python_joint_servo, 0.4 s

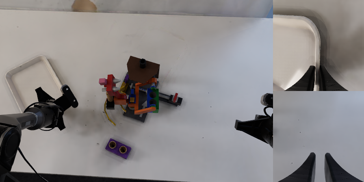R joints -11 49 -46 0 55 -1, 227 -317 249, 61 -8 -79, -10 -99 2, 12. L joints -11 101 -33 90 21 -41, 321 335 21, 44 33 -84, -67 -50 -55, 6. Camera -1 -14 873, 43 4 -90, 6 -100 -2
right.servo_j([-0.188, 0.854, -0.800, -0.006, 0.953, -0.012])
right.gripper.move(0.012)
left.servo_j([-0.189, 1.765, -0.573, 1.570, 0.362, -0.715])
left.gripper.move(0.006)

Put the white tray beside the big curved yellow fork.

right.gripper.move(0.011)
left.servo_j([-0.189, 1.707, -0.592, 1.382, 0.355, -0.522])
left.gripper.move(0.000)
